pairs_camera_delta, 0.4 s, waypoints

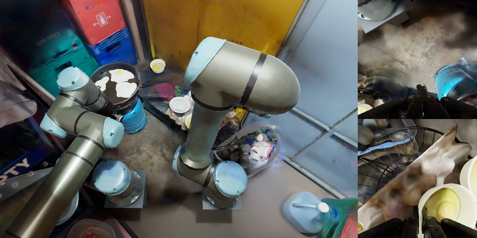R 205 -37 1111, -15 52 84, -99 -5 -14, 6. L -257 6 865, 15 38 91, -87 -38 30, 0. Camera 1232, -2 -48 -88

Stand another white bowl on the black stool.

R: position x=-5 y=-21 z=-26 grip=-6 | L: position x=+0 y=+0 z=+0 rotation rx=+0.0 ry=+0.0 rz=+0.1
